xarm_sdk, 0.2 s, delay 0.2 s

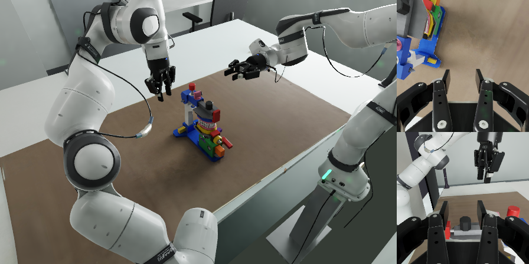R 414 -68 362, 0 100 -2, 100 0 -8, 43. L 486 188 334, -13 0 -99, -35 94 5, 45. Camera -175 522 868, 57 -42 -70, -59 -81 0
right.set_servo_cartesian([414.2, -68.2, 362.1, -102.8, -85.2, 12.9])
right.set_gripper_position(415)
left.set_servo_cartesian([485.7, 188.4, 333.8, 177.1, -7.2, -159.2])
left.set_gripper_position(437)

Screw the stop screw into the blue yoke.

right.set_servo_cartesian([414.3, -68.2, 362.1, -103.5, -85.2, 13.6])
right.set_gripper_position(418)
left.set_servo_cartesian([485.8, 189.7, 331.7, 177.3, -7.1, -159.4])
left.set_gripper_position(439)
